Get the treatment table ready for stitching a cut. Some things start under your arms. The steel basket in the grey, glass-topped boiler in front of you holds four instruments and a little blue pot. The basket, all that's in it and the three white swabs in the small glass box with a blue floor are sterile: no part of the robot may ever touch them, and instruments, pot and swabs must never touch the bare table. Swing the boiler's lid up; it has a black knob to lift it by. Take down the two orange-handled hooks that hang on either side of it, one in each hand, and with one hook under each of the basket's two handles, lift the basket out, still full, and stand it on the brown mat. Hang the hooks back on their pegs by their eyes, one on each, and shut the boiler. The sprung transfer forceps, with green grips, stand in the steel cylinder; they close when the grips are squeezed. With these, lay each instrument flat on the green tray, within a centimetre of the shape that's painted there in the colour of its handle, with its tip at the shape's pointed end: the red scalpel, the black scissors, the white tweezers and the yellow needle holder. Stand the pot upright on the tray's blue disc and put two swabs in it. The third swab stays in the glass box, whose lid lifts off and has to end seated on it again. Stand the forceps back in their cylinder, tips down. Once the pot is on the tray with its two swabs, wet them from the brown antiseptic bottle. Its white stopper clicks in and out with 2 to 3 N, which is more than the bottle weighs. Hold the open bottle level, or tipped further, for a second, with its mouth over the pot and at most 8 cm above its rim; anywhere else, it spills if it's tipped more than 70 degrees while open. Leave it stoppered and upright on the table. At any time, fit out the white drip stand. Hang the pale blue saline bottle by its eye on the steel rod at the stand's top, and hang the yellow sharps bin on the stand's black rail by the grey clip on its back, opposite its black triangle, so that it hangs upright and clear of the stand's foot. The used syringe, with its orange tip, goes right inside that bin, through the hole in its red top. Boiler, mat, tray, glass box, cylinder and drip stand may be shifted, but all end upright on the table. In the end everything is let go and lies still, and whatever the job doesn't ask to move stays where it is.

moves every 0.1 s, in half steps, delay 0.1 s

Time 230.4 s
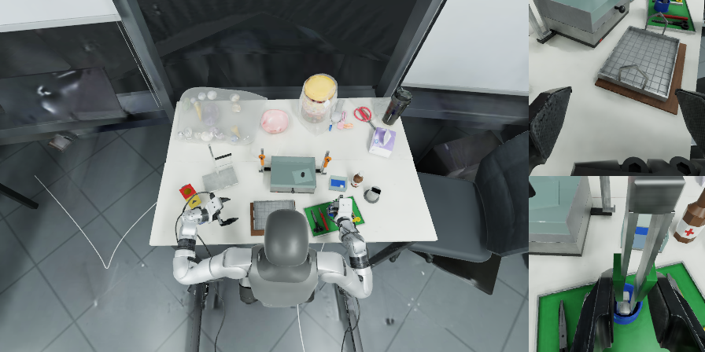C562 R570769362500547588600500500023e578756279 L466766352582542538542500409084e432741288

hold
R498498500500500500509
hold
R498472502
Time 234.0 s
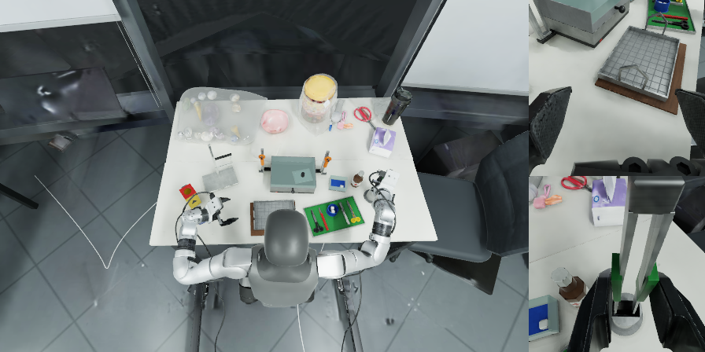C562 R617754381538547580590500457026e588740303 L466766352582542538542500409084e432741288

R502494500
R502496500
hold
hold
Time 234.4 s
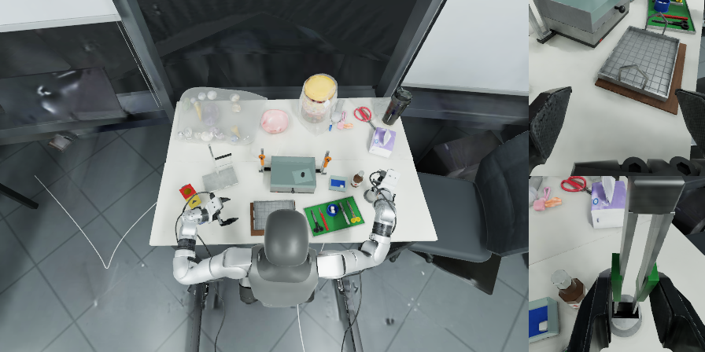C562 R617753381538547580590500457026e588740303 L466766352582542538542500409084e432741288

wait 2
R500506498500498500490
R500512498
R500510498500500500477
R500514498500500500479
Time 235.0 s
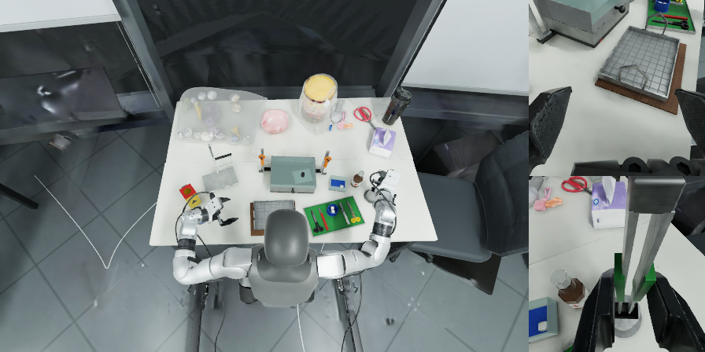C562 R617753381538546580590500457020e588740302 L466766352582542538542500409084e432741288

R498522498498500502483
R498524500498500502483
R498524500498500502483
R498528500
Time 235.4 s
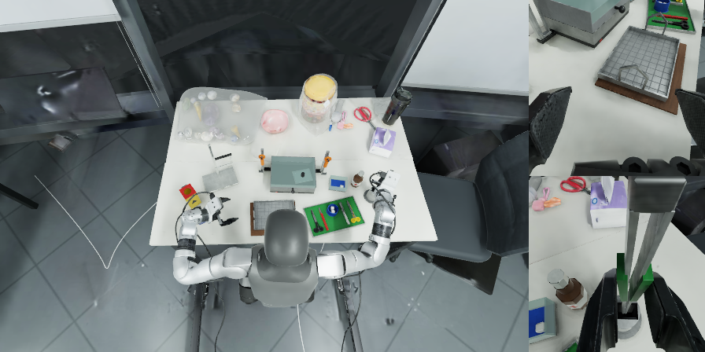C562 R617755381538546580590500457018e588741302 L466766352582542538542500409084e432741288

R498524498
R496524497
R496524497
R496526499
